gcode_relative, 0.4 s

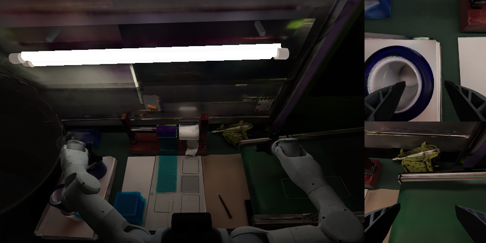R 494 -422 320, 58 4 -81, 7 -100 0, 80. L 477 586 194, 27 -1 -96, -1 -100 1, 59. Camera -65 6 1245, 63 3 -77, 1 -100 -3

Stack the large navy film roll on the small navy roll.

T2 G91 G1 X11.6 Y-1.0 Z-50.5 A0.0 B0.0 C0.0 S59.2
